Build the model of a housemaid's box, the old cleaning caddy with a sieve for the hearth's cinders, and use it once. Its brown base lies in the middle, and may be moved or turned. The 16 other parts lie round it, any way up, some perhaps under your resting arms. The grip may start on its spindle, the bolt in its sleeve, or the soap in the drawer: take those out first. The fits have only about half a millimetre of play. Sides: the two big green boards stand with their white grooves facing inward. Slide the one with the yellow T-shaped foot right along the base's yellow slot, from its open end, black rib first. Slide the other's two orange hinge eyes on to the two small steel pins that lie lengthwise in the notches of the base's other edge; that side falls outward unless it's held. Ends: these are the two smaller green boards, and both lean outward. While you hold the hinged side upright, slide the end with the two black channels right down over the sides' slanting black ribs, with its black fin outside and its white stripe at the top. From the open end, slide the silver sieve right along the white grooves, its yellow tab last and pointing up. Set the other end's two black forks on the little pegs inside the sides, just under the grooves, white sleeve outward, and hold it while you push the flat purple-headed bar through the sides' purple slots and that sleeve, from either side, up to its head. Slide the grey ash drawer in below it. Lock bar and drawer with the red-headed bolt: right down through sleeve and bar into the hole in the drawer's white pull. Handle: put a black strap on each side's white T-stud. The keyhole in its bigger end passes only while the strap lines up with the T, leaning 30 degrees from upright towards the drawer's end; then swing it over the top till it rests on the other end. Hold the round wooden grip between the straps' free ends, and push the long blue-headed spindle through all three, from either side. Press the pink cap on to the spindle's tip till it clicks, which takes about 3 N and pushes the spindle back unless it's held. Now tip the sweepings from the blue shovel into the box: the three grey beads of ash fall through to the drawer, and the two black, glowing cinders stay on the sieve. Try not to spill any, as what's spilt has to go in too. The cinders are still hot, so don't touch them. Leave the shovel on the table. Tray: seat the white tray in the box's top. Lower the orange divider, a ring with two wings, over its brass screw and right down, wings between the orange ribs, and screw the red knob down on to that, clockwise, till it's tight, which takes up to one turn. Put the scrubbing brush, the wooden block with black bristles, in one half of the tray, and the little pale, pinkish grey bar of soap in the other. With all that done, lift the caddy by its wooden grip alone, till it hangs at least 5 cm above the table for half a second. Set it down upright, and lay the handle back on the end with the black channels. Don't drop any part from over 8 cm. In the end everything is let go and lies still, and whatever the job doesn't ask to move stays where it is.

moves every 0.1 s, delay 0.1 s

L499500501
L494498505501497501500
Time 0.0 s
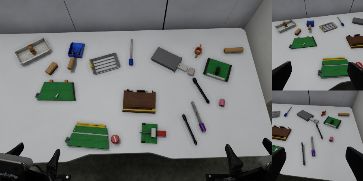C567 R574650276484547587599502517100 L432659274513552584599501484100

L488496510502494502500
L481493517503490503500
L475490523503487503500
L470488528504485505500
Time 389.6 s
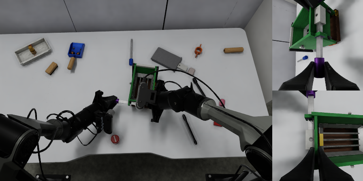C567 R508692320456586524515481597005 L480696325561549562491583444017

R501503499 L511501498500500500490
R501504499 L512501499501501499490
R501504499 L513501499501503498490
R501503499 L515501500501504498490
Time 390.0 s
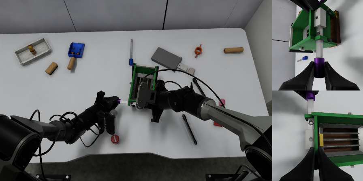C567 R508692320456586524515481597005 L482696325560549563491582444017

R501503499 L515500500500504499490
R501504499 L514499500500503501490
R501504499 L513498499
R501503499 L513499498
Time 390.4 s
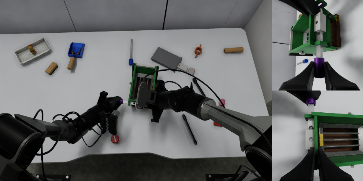C567 R508692320456586524515481597005 L485696325561549562491583444017

R501504499 L512499498500501501490
R501504499 L512499497501500500490
R501504499 L512501497
R501503499 L513501499500502499490
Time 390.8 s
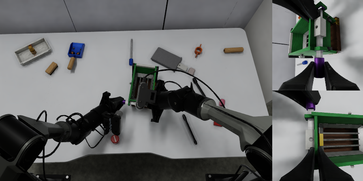C567 R508692320456586524515481597005 L486696324560549563491583444017

R501504499 L513501500500503498490
R501504499 L513500500500503498490
R501504499 L512499500500503499490
R501503499 L511499500
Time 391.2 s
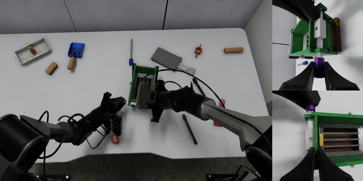C567 R508692320456586524515481597005 L487696324560548563491583445017

R501503499 L511499500
R501504499 L511500500
R501504499 L510500500
R501503499 L510499500
R501503499 L510499500
R501504499 L510500500
R501504499 L510500500
R501503499 L510499500
R501503499 L510499500
R501504499 L510500500
R501504499 L510500500
R501504499 L510499500
R501504499 L508498499500501501490
R501504499 L506498498501499503490
R501503499 L508499497501499502490
R501503499 L509501496501499500490
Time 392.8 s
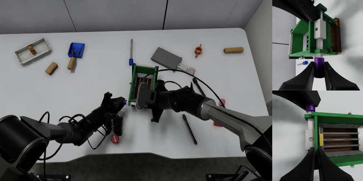C567 R509692320456586524515480597005 L487696324559549564491583445017

R501504499 L511501498500501499490
R501504499 L513501499500503498490
R501504499 L515500499500504499490
R501504499 L516498499500505500490
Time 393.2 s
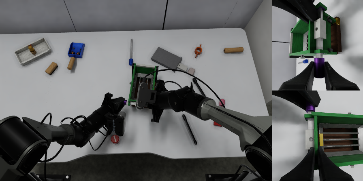C567 R509692320456586524515480597005 L487696324557549566492583445017

R501503499 L515499498500504500490
R501503499 L514500497500503499490
R501504499 L513499497
R501504499 L510500498
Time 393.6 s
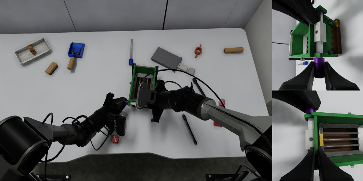C567 R509692321456586524515480597005 L489696324558549565491583445017

R501503499 L509499498
R501503499 L509499498
R501504499 L509500498
R501504499 L509499498
R501503499 L509499498
R501503499 L509499498
R501504499 L509500498
R501504499 L509499498
R501503499 L508499498
R501504499 L508499498
R501504499 L508499498
R501503499 L508499498
R501503498 L506500499
R500504498 L503500500
R501504499 L500500500
R501503499 L497500501
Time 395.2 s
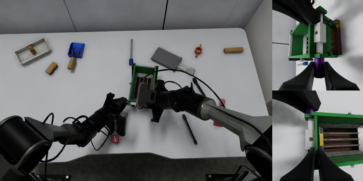C567 R509692321456586524515480597005 L489696324558549565491583445017

R501503499 L495500501
R501503499 L495500501
R501504498 L497500500
R501504498 L497500499
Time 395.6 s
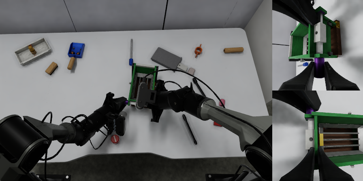C567 R508692321456586525515480597005 L489696324559549564491583445017

R501503498 L497500499
R502503498 L497500500
R502503498 L497500500
R501504498 L497500499
R501504498 L497500500
R501503498 L497500499
R502503499 L497500499
R502504499 L497500500
R502504498 L497500499
R501503498 L497500499
R501503498 L497500500
R501503498 L497500499
R501503498 L497500499
R501504498 L497500499
R500501499500500499528 L499500500500500500528
R500499500500499499528 L501500499500500500528
R500500499499499499520 L501500500500500500522
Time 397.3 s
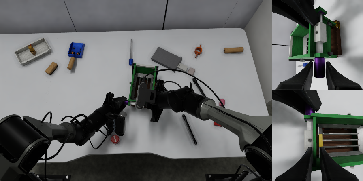C567 R508692321456586525515480597020 L489696324560549564490583445031

R500497498
R503492496 L495497497
R506488494 L492495494
R507486494 L490494493
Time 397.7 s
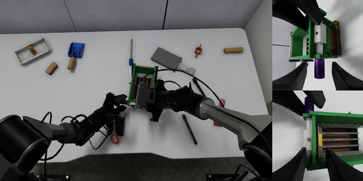C567 R508693321456587525515480597031 L489696323560549564490583445044

R506485495 L492496495
R506483496 L493496496
R506482497 L492496497
R506482497 L491495496
